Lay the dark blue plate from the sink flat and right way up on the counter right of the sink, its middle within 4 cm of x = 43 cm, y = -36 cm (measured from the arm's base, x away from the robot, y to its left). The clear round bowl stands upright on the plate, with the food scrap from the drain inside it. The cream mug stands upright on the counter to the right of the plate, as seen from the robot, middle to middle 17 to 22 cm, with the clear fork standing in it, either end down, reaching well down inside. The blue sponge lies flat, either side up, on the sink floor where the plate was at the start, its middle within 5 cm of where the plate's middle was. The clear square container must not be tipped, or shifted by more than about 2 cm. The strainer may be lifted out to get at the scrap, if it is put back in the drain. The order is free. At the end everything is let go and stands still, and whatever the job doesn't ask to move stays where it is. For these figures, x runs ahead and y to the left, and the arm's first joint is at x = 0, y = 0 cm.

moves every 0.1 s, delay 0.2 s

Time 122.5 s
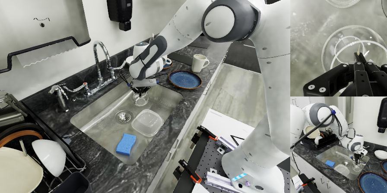C541 R500654426500600500401500486002e561516356

hold
hold
R500500501500498500515
R500501500500499500515
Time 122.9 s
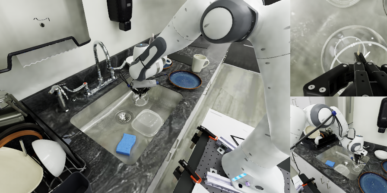C541 R500655426500600500401500486002e561517357

R501501500500499500514
R501501500500500500505
hold
hold
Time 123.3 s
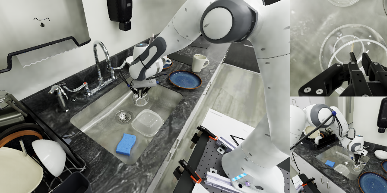C541 R500655426500600500401500485017e561517357

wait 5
R500494499
R500488499
R500482499
R501476499
R502477498
R504481496
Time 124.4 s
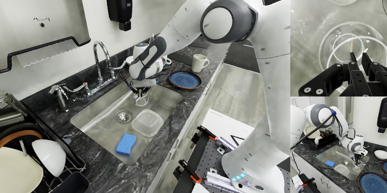C541 R499655427499600501401499485017e561517357

R505486494
R507489493498500498500
R507490493498500497500
R507490493498500498500
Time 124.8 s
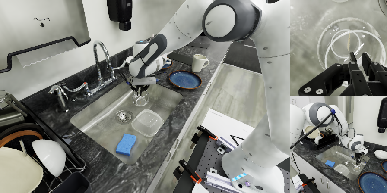C541 R498652428498600502401498485017e562516356

R506490494
R506490494
R506490494
R506490494
R506490494
R506490494
R505491495
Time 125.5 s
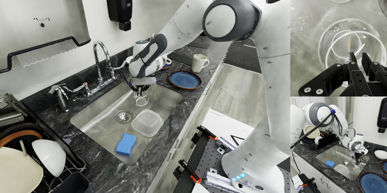C541 R499652428498600501401499485017e562515356

R504493496
R504496497
R504499497
R504500497
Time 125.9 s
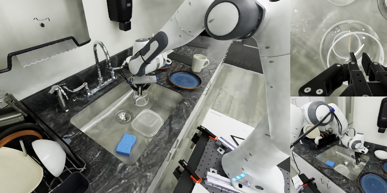C541 R499649427499600500401499485017e563514355

R503501498
R503500498
R503500498
R503500498
R502500499
R502500499
R502500499
R502500499
R502500499
R502500499
R502500499
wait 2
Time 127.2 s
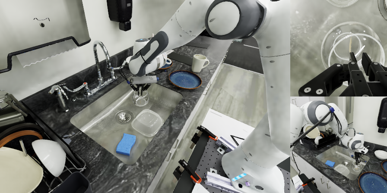C541 R500649426500600499401499485017e563514355

hold
hold
R500500501501500499540
R500500501501500499540
R500500501501500499540
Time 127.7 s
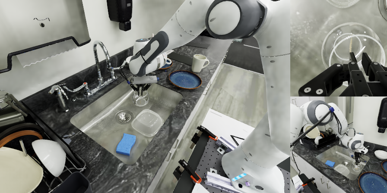C541 R500649426500600499401500485018e563514355

R500500501501500499540
R500500501501500499540
R500500501501500499540
R500500501501500500535
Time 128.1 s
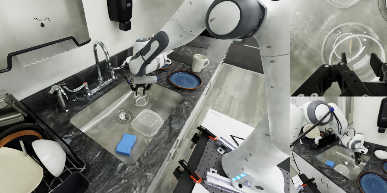C541 R500649426500600499401500485052e563514355

R500500501500500500535
R500500501500500500535
R500500501500500500535
R500500501500500500535
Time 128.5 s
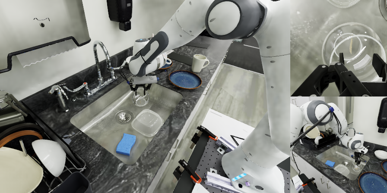C541 R500649426500600500401500484052e563513355

R500500501500500500535
R500500501500500500535
R500493501500500500535
R501486501500500500535
R501470500500501500535
R501455499500501500535
R503435498500501500535
R504422496500501500535
R511415495500501500535
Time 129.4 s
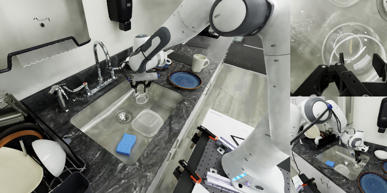C541 R500642427500600500401500484052e565510353

R518414494500501500535
R523426494500501500535
R526438493500501501535
R522457494500501501535
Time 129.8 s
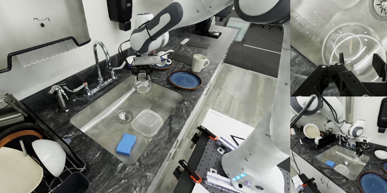C541 R504615427501600500401501484052e574500345

R518470495500500501535
R510485497500499500535
R505494498500499500535
R501499499500499501535
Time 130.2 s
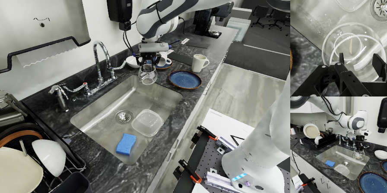C541 R510603425501600500401501486052e581494340

R499500500500499501535
R498499501500499501535
R498498502501499501535
R498497502501499501535
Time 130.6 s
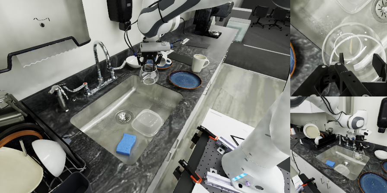C541 R511603425501600499401501486052e582494339

R497497502501499501535
R497497502500499501535
R497497502500499501535
R497497502500499501535
R497497502500499501535
R497497502500499501535
R503497504500499502535
R509496506500499502535
R524496511499500502535
R536496513499500503535
R552496517498500503535
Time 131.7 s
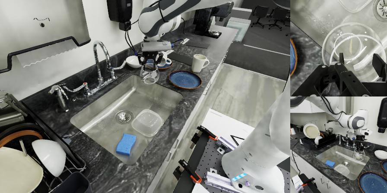C541 R513602427501600500401501485052e583493339

R563495519497500504535
R571494520496500505535
R574493520496500505535
R574493520496500505535
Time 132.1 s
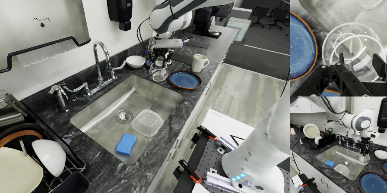C541 R531601434500600498401500484052e588492339

R572494520497500505535
R566499518497500505535
R561504516497500505535
R547514512498500504535
